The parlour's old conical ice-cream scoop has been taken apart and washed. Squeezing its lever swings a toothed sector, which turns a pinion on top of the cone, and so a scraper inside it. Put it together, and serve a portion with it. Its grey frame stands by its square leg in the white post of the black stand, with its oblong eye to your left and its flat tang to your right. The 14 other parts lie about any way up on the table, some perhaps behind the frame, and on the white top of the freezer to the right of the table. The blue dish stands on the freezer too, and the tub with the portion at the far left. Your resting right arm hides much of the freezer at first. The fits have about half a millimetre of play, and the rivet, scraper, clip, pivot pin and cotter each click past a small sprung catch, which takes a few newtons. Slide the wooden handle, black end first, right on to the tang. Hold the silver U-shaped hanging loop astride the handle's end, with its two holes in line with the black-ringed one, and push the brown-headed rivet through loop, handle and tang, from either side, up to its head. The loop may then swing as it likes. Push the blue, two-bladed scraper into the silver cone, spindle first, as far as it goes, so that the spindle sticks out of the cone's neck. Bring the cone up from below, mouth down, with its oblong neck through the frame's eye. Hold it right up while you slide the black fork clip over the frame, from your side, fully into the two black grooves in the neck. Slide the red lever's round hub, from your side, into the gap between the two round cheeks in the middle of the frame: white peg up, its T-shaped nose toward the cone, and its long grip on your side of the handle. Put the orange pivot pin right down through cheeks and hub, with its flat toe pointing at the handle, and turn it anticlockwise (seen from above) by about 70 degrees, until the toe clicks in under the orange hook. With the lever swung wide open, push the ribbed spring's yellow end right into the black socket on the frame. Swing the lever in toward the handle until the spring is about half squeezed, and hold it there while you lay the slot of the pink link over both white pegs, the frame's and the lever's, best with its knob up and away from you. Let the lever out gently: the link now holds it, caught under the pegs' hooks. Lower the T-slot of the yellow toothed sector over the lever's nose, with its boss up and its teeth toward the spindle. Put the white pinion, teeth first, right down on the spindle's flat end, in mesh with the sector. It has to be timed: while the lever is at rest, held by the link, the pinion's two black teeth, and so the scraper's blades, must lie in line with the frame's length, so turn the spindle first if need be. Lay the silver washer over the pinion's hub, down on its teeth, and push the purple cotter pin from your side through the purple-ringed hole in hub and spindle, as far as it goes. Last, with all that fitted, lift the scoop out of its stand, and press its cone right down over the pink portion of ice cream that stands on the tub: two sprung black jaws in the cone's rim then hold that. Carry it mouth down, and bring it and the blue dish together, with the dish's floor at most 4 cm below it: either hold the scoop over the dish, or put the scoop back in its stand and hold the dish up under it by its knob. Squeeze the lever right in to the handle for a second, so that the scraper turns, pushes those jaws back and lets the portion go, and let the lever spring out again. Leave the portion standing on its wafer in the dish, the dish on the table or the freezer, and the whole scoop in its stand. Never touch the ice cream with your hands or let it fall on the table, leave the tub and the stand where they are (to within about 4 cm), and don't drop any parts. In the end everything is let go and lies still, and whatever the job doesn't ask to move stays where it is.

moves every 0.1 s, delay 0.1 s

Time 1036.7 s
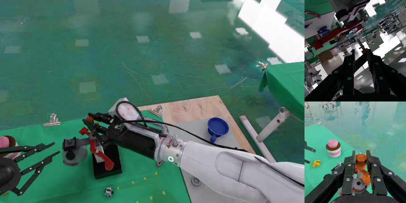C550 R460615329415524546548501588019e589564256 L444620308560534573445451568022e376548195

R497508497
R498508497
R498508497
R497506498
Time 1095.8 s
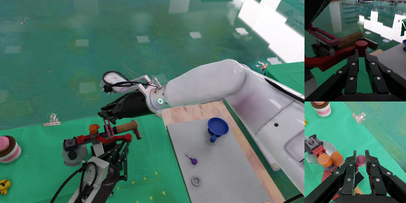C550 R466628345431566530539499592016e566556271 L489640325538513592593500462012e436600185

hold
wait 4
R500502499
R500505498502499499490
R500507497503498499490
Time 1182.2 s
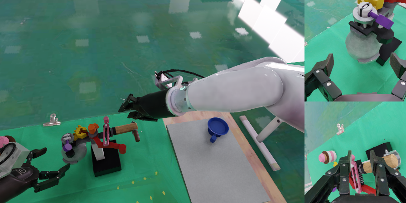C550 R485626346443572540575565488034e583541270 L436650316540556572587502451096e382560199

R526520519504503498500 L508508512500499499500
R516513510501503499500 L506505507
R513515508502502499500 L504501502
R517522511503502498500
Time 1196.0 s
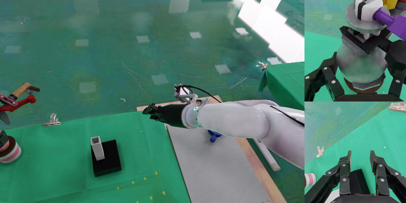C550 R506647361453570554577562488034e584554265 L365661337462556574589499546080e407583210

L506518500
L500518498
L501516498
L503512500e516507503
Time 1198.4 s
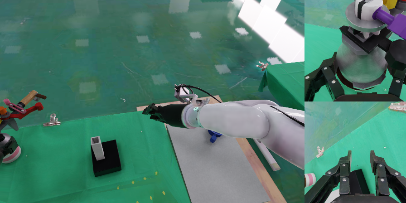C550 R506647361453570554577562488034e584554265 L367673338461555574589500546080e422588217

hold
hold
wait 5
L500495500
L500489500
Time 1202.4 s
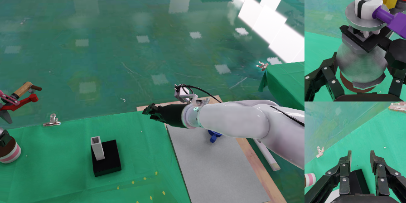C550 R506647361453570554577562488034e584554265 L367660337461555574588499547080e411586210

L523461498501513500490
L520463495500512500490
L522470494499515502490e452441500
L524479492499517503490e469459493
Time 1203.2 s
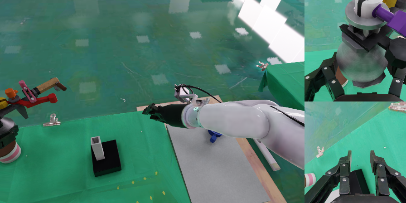C550 R506647361453570554577562488034e584554265 L389642335493555583600498510080e383559203

L524497499500511500490
L527497498501512501490
L526498498501511500490
L526499497500510500490
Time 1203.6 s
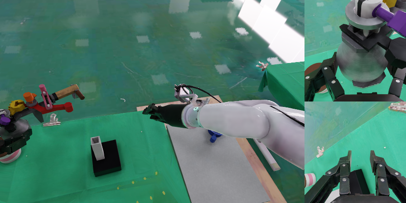C550 R506647361453570554577562488034e584554265 L400641334506555583600499494080e381557202

L527499497500510500490
L526498499501509500490
L527499499501509500490
L530499498501509500490
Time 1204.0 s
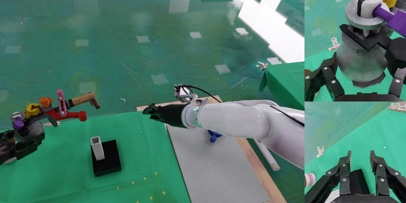C550 R506647361453570554577562488034e584554265 L412641332519555582598498479080e381555203

L528498499500508499490
L530499499500507499490
L531500499501508500490
L529501498501507500490
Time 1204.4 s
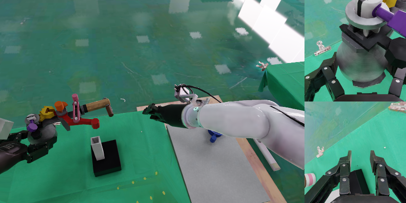C550 R506647361453570554577562488034e584554265 L425641330529554579594498467080e382555205

L528502498500506499490
L524503499500504500490
L525502499501504500490
L519501500501504499490
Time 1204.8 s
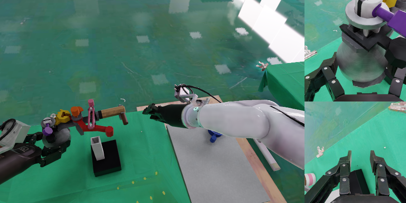C550 R506647361453570554577562488034e584554265 L434642329535554576591498460080e383556207

L513502500
L510502502500502500490
L510502502
L508501502
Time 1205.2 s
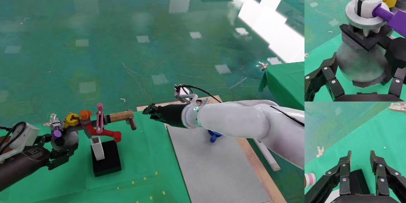C550 R506647361453570554577562488034e584554265 L441644328539554575589498455080e384558208

L507501502501501500490
L507502501
L507501502
L505501502500501499490
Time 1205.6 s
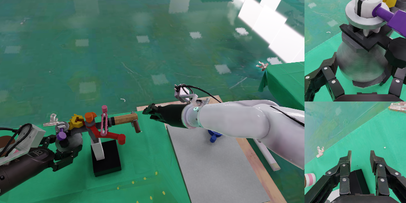C550 R506647361453570554577562488034e584554265 L444645327540554574589499453080e385559209

L504499502
L501498503
L500499503
L500499502
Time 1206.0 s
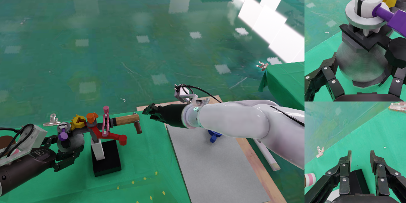C550 R506647361453570554577562488034e584554265 L445646327541554574588498453080e385560209

L501499502
L501498502
L500499502
L499499502
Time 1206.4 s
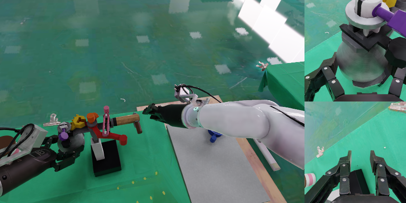C550 R506647361453570554577562488034e584554265 L445646327541554574588498452080e386560209

hold
hold
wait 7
L500503499501499500490
L499507499
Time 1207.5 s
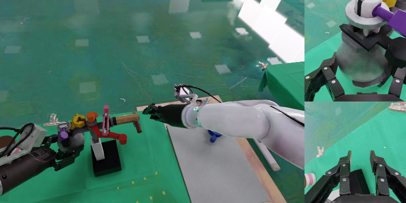C550 R506647361453570554577562488034e584554265 L445645328541553574588498453080e386560209

L500513497
L500514498
L501516499
L501517499e511519495
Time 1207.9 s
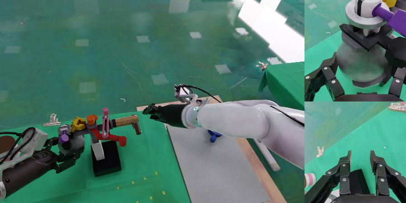C550 R506647361453570554577562488034e584554265 L445650328540553575589498454080e388565208

L502516498e510518494
L502515498
L501509498
L501506499
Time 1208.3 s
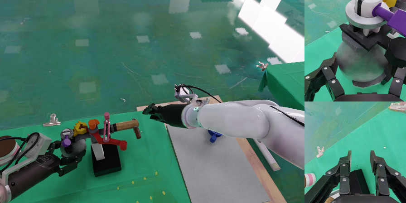C550 R506647361453570554577562488034e584554265 L445655328540553575589498454080e392571207

L501507499
L501510498
L501510498
L502507499
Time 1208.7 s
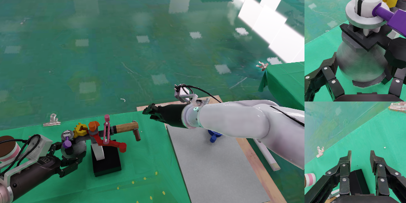C550 R506647361453570554577562488034e584554265 L445658328540553575589498454080e393573206

L502506499
L502508498
L502507498
L502505498
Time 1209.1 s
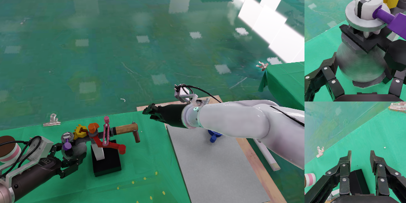C550 R506647361453570554577562488034e584554265 L444660328540553575589498454080e395574206

L502502499
L502502498
L502502498
L502502498
L502502499
L502502499
L502502498
L502502499
L502502499
L502502499
L502502499
L502502499
R514504498502499498508 L502502499500500500517
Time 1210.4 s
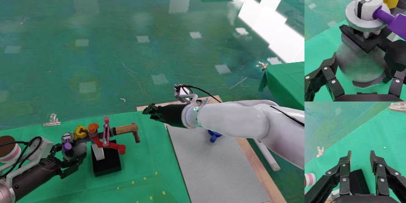C550 R506647361453570554577562488034e585554265 L444660328540553575589498454080e395575206

R528509496504498495508 L502502499500500500517
R540513495505498493506 L501502498500500500514
R527509497503498495500 L497503497
R527509497502498496500 L495499493
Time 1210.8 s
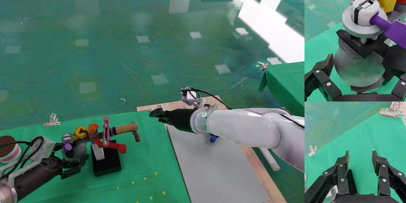C550 R513650359455569556581558493042e589554262 L446660328541552575588498453096e396575206

R531509496504498495500 L493494490
R541512495504499494500 L490493487
R527509496503499495500 L492496491
R526508497502500496500 L491495487
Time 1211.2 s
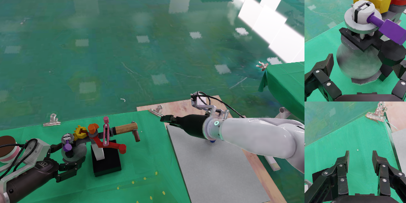C550 R526654358458570558586552499042e594555258 L444657325541552575588498453096e392573202

R530508496504497494500 L490490482
R540512494504498493500 L486488478
R528507497503500496500 L490493486
R526507496503499496500 L494498495
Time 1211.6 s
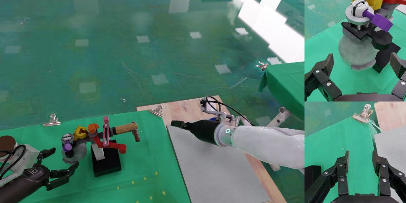C550 R537657356462570560589545505042e599556253 L441654318541552575588498453096e388569197

R530508495505498494500
R540512493504500493500
R526508494503499495500
R525507495503499495500
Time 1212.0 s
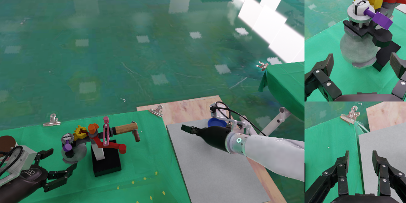C550 R548660354466569564592537510042e603557249 L440653317540552575588498453096e387569196

R531507495504499494500
R539510492505498492500
R526507495503499495500
R526507494503500495500
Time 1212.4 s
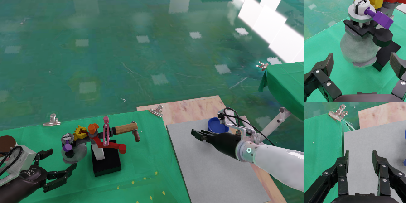C550 R559664352470568567595527514042e606558244 L440653317540552575589498454096e387569196

R531506494505499493500
R539511490505498491500
R526507494503499494500
R525507493503499494500
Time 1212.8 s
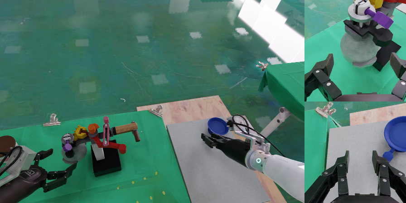C550 R570666350476567570597518517042e608559240 L440653317540552575589498454096e387569196

R527506494505498493500
R530509491504499492500
R524507492503499493500
R516503496502500496500
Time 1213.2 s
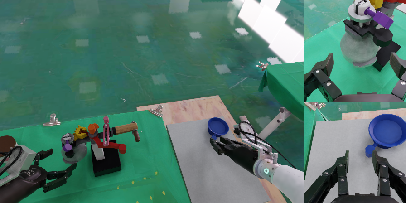C550 R578669348480565573598508520042e609560238 L440653317540552575589498454096e387569196

R511505501501500497500
R507507505
R502509504501499498500e493509502
R499506504502498498500e494509501
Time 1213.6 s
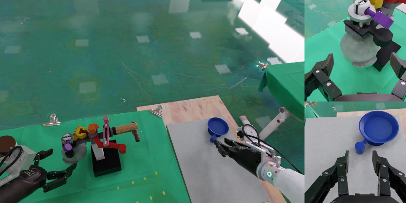C550 R584671347483565575598504519042e608561237 L440653317540552575589498454096e387569196

R501507503
R501508502501499498500
R500505504501499498500
R499505503
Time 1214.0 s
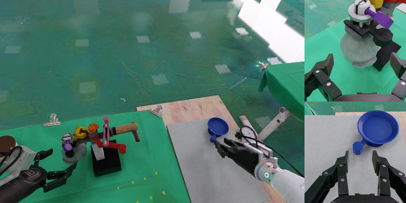C550 R584674349484563576598501521042e606564238 L440653317540552575589498454096e387569196

R500503501
R498499502
hold
hold
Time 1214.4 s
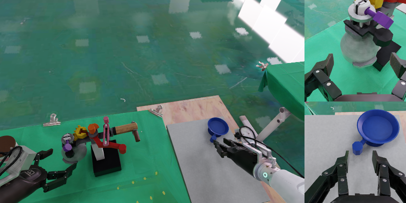C550 R585675350484563576598501520042e605565239 L440653317540552575589498454096e387569196

hold
hold
R496506506502497499500
R492512513503495498500
R487516514502495498500
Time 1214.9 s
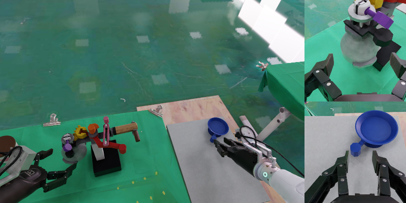C550 R585676351483562576598500521042e602567241 L440653317540552575589498454096e387569196

R485515514501497499500
R490512510
R491508507
R494504503500499500467
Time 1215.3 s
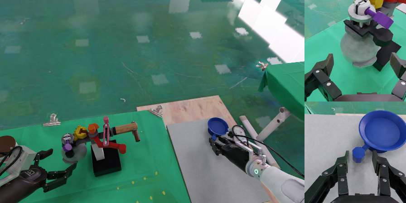C550 R583681356482562577597499524042e592573246 L440653317540552575589498454096e387569196

R496502500500499500467
R499501500500499500477
R500500500500500500488
R499500499500500500488
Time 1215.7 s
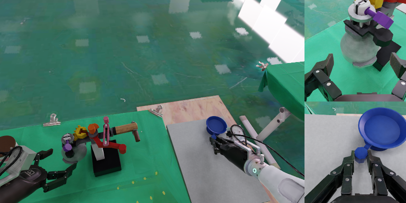C550 R582682357481562576597498525023e589575247 L440653317540552575589498454096e387569196

R500500499500500501488
R503493500
R499486500
R502473503
